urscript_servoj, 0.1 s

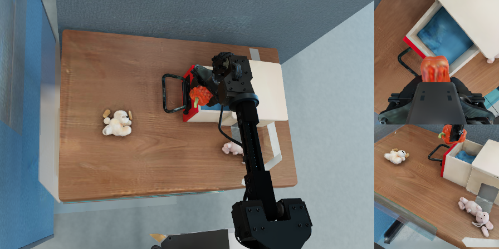R joints 2 17 -7 -1 75 45, 375 5 142, 5 -3 -100, -67 -74 -1, 41. Camera 130 260 766, 25 -31 -92, -1 -95 32
servoj([0.0395, 0.2977, -0.1236, -0.0126, 1.3151, 0.7769])
rq_move(67)

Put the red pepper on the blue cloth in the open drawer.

servoj([-0.0488, 0.4061, -0.2843, -0.0206, 1.3630, 0.8524])
rq_move(255)
